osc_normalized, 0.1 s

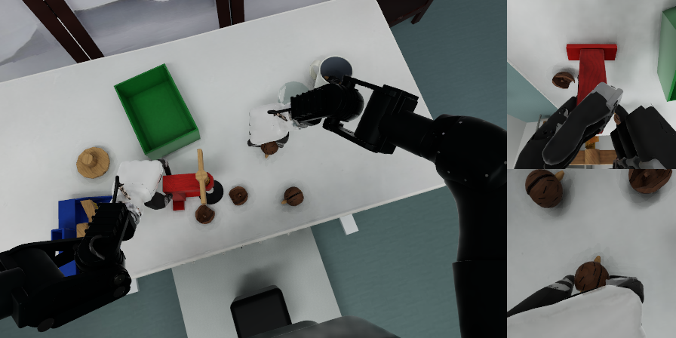R 447 -126 38, -19 -14 -97, 35 92 -20, 44, tips -18 133 188, -13 186 188, -25 143 149, -46 147 143, -68 151 138. L 396 114 97, -8 -49 -87, 98 -18 1, 36, tips 44 115 189, 44 188 193, 49 130 148, 69 135 140, 89 138 129. Camera 191 -17 810, 26 -7 -96, -26 -96 0

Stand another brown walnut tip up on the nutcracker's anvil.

[-0.009, 0.000, -0.038, 0.000, 0.001, -0.004, 0.39, 0.000, 0.000, 0.000, 0.000, 0.000, 0.000, 0.000, 0.000, 0.000, 0.000, 0.000, 0.000, 0.000, 0.000, 0.000, 0.000, 0.000, 0.000, 0.000, 0.000, 0.000, 0.64, 0.000, 0.000, 0.000, 0.000, 0.000, 0.000, 0.000, 0.000, 0.000, 0.000, 0.000, 0.000, 0.000, 0.000, 0.000]
